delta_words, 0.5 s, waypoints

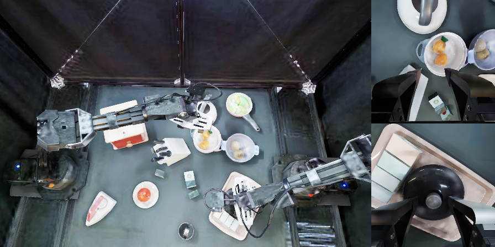R 195 884 45, -2 100 0, 0 0 100, 47. L 37 780 301, 24 97 10, 92 -20 -33, 36. Camera 922, 0 93 38, 100 0 0

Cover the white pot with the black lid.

R right 3 down 3 away 1 tipright 1 close 35 L left 61 up 12 away 12 tipaway 4 ccw 13 open 1
